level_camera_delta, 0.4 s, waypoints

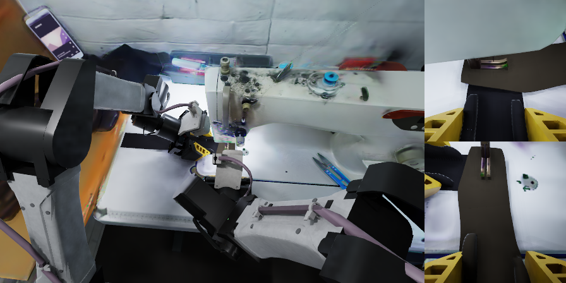R 15 554 228, 8 66 75, 100 -3 -8, 47. L -40 555 331, 81 57 -10, -12 0 -99, 46. Camera 567, -4 85 52, 100 4 0

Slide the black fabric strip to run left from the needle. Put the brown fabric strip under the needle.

R493499509503511500497 L500500502500500500497
